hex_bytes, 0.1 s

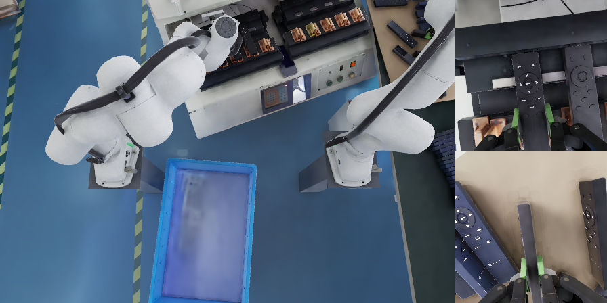R 865 1229 816, 0 100 0, -21 0 -98, 15. L -50 1189 711, -12 94 32, 94 0 35, 35. Camera 1258, -1 97 23, 100 1 0

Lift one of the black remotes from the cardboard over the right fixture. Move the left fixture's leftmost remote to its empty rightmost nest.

8008037D9800800800FFE8058047FD800800800FFE
